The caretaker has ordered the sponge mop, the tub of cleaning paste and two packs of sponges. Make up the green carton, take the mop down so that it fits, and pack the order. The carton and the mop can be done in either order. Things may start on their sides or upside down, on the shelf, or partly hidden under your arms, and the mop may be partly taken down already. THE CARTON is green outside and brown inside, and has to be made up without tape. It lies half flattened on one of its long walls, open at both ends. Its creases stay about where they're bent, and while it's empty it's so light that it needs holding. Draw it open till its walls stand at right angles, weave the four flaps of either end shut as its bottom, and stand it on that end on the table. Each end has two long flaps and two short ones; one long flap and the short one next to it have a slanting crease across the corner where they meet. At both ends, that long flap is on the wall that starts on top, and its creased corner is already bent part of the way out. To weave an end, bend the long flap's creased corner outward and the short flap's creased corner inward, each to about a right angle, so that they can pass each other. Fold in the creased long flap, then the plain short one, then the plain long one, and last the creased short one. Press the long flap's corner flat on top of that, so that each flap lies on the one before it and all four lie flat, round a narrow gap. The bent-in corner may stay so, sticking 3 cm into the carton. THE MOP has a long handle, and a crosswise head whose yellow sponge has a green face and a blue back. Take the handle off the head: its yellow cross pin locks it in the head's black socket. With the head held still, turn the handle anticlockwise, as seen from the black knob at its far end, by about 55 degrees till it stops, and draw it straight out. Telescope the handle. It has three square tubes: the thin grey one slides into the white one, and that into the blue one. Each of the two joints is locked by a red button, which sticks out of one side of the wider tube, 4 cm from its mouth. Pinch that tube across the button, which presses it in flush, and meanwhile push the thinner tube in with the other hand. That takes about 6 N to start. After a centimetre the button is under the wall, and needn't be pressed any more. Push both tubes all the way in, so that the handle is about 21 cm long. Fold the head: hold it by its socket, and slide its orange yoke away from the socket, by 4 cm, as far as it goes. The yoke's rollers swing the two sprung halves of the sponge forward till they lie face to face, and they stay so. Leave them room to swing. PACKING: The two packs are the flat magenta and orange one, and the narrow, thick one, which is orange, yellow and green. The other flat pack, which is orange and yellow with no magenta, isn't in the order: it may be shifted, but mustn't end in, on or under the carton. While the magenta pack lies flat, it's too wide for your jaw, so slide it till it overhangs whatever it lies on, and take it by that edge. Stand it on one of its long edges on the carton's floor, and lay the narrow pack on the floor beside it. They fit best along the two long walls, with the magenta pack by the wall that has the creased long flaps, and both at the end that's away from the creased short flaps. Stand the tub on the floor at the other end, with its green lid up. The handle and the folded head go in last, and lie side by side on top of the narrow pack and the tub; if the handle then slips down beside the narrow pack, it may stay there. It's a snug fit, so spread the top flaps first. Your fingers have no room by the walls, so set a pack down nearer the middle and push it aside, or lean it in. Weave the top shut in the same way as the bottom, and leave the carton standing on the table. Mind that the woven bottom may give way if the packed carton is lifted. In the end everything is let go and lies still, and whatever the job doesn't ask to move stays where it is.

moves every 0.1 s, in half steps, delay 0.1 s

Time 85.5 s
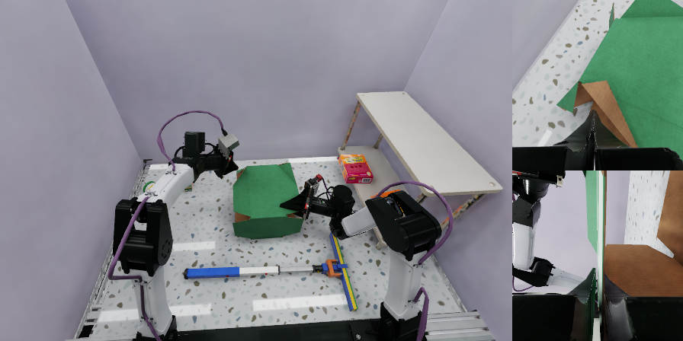C547 R520668366405499531499600500002 L480657402575542551555503417000

L501494386490510495500
L512494411490510493500
L514494429494508494500
L514500435494508496500
L512508433492508496500
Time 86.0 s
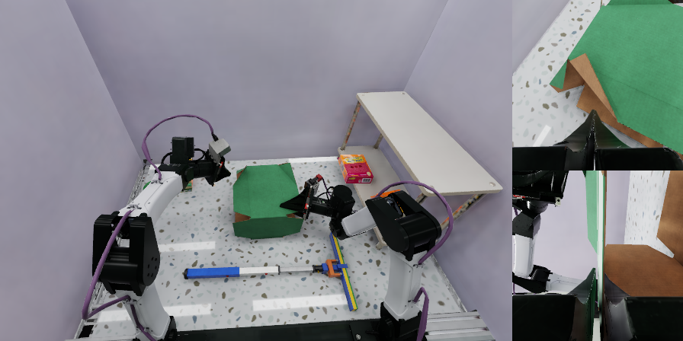C547 R520668366405499531499600500002 L477654390574543551556502417000

L512500439494506496500
L509494446496506494500
L509496450496506494500
L509498452494506494500
L509500452494506496500
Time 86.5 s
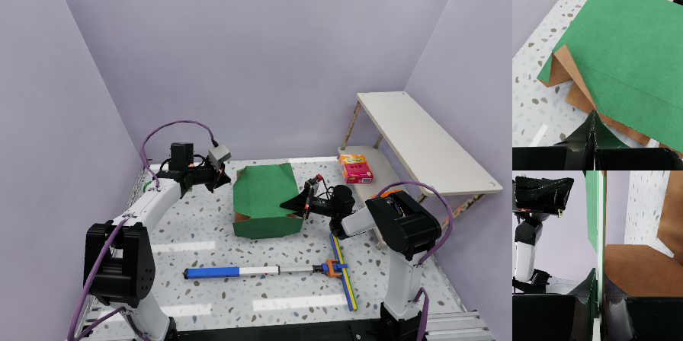C547 R520668366405499531499600500002 L477655384575544550555502416000

L511502453494506496500
L511502457494506496500
L508502462494504496500
L508504468494504496500
L506506470494504496500
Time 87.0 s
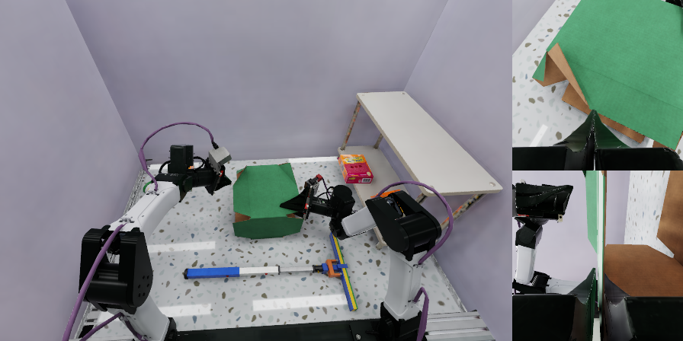C547 R520668366405499531499600500002 L478654381575544550554502416000

L506504470494504496500
L506504470494504496500
L506502474494504496500
L507498482496504496500
L507500488496504496500
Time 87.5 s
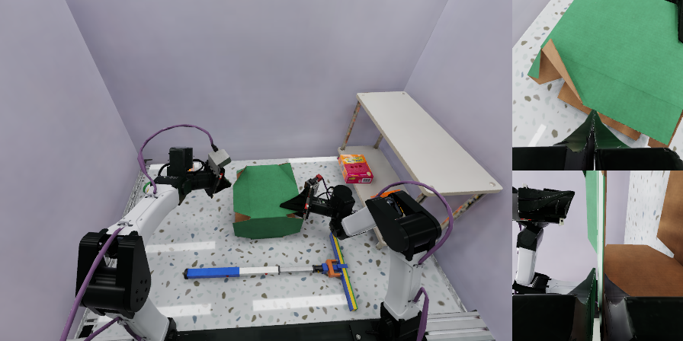C547 R520668366405499531499600500002 L478654379576543549554501416000

L504506492494502498500
L502506494
L500504498
L500506498
L498504498
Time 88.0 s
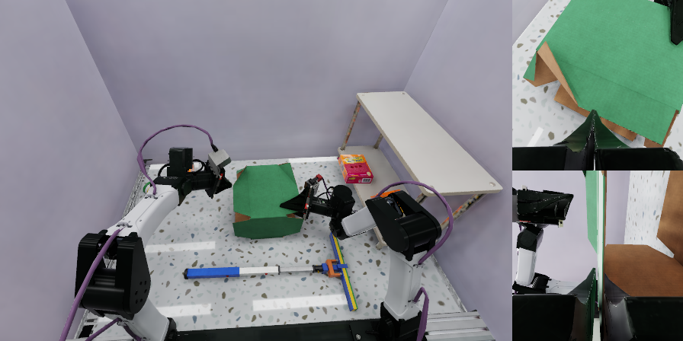C547 R520668366405499531499600500002 L479654378577543547553500415000

L498504500
hold
hold
hold
hold
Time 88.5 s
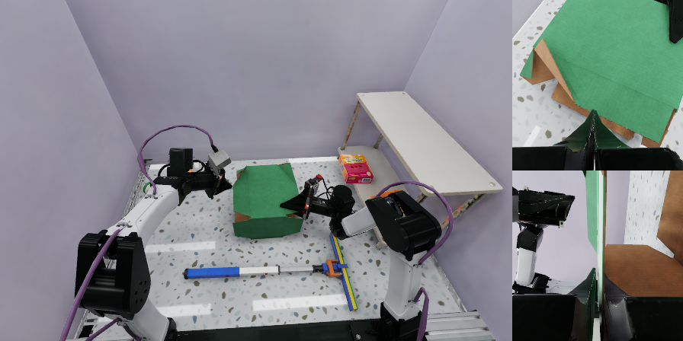C547 R520668366405499531499600500002 L479655377577544547553498415000

L500500504
L500500504
L514512503
L528524504
L524544503
L512566507
L493580512502492502500
L487584515502492502500
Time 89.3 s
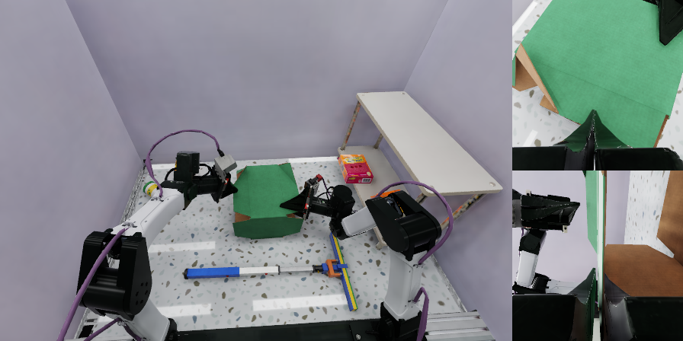C547 R520668366405499531499600500002 L483660375579543544550497413000

L497588518504492502500
L507596520504492502500
L535588520504492502500
L557574522504492504500
L569554520504492504500
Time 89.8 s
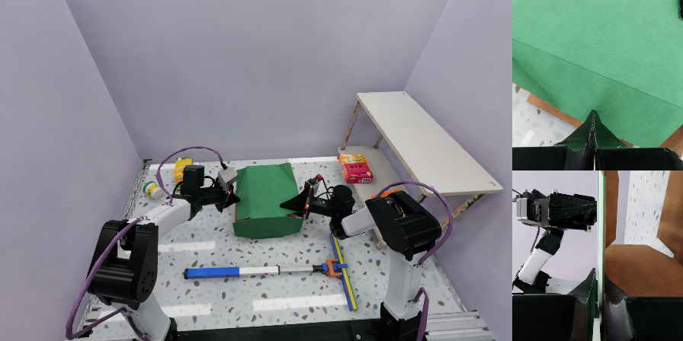C547 R520668366405499531499600500002 L486673376579543544551496414000

L549534519504492502500
L523520515504492502500
L478522499504492500500
L451526483506496498500
L434530472506496498500
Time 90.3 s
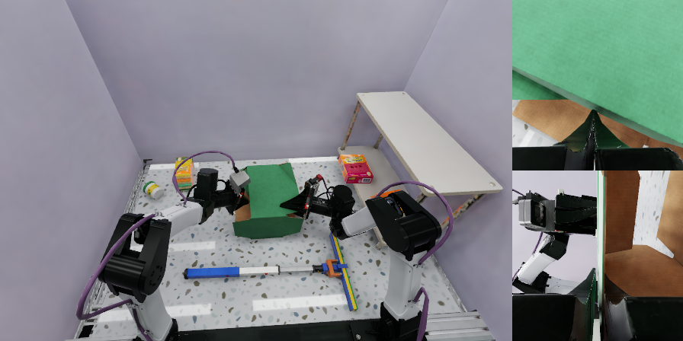C547 R520668367405499532499600500002 L492679376578544545552496415000

L418516471508498497500
L413492477518500495500
L421480477522502493500
L451484453518504499500
L480490433514506507500
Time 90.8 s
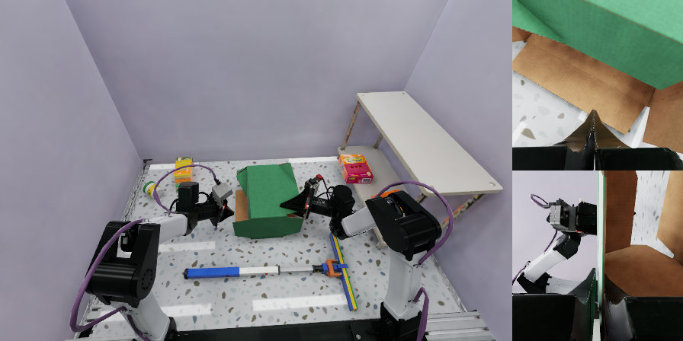C547 R520668367405499532499600500002 L477685369577543547555492417000

L501492418509508511500
L502494436507506510500
L502504442503504512500
L497516448497500512500
L493524447495498514500
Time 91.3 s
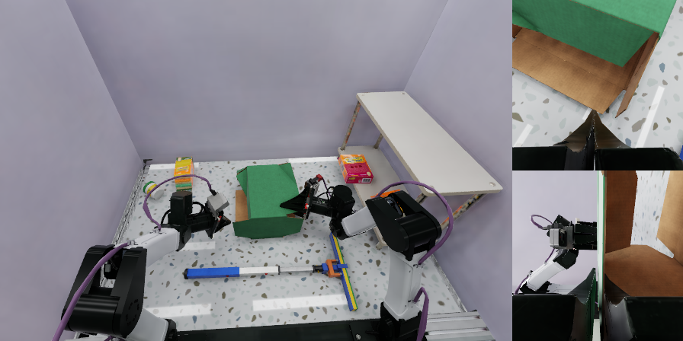C547 R520668367405499532499600500002 L477682357577543546552497415000

L493520455497498514500
L490518465499496512500
L490518471499496512500
L490520473499496512500
L490518475499496510500
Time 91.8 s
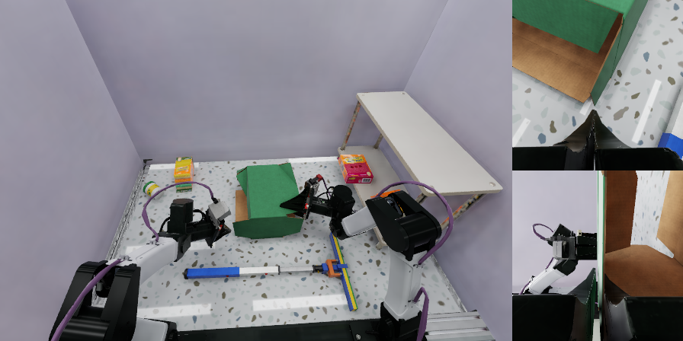C547 R520668367405499532499600500002 L477683350576547545552496415000

L489516477499498510500
L490516475499498510500
L491516483499498510500
L491516485499496510500
L491516491500496508500
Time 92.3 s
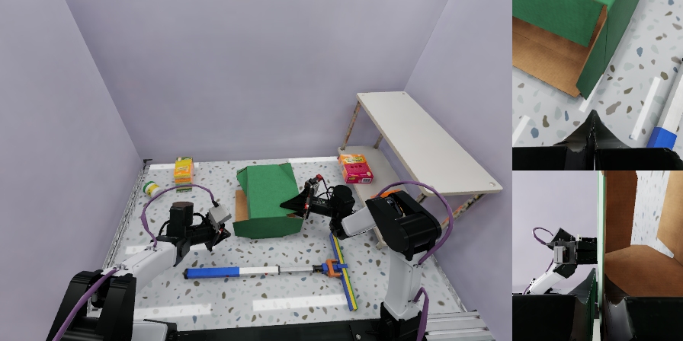C547 R520668367405499532499600500002 L478683347576548544552496415000

L490516493501496508500
L490516495501496508500
L490514495501496508500
L492510498502498506500
L494504502
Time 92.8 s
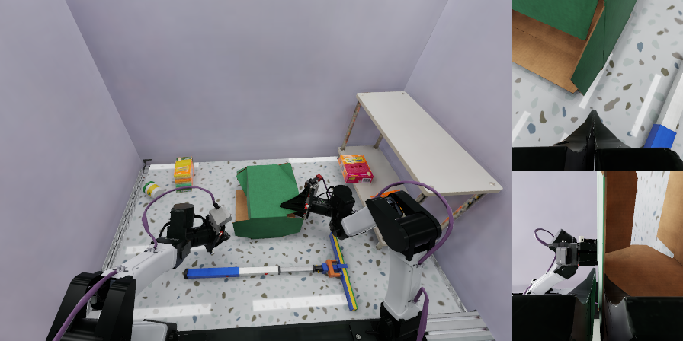C547 R520668367405499532499600500002 L477684346574550545553497415000

L496504500
hold
hold
hold
hold
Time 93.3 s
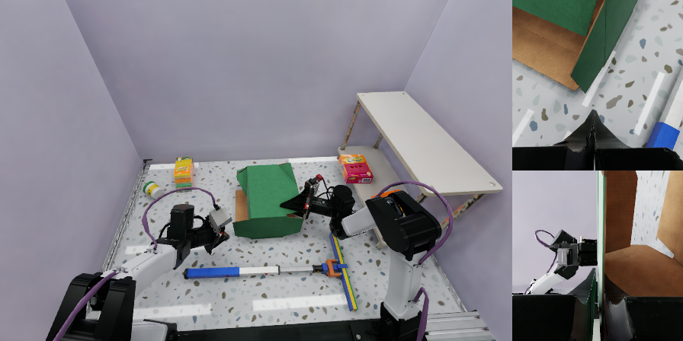C547 R520668367405499532499600500002 L476685346573551546553499415000

hold
L530502508
L559504516
L559502518
L537500544
L505488572504492496500
L502480598511490491500
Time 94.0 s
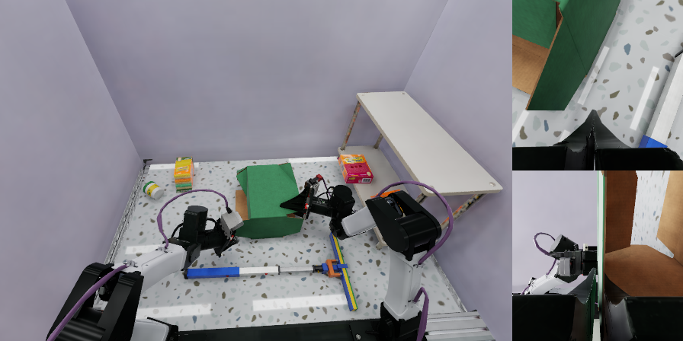C547 R520668367405499532499600500002 L484689345574554540550496413000

L509474609515492487500
L538474601515496485500
L563472590515498483500
L579466583515498483500
L564462564515498485500
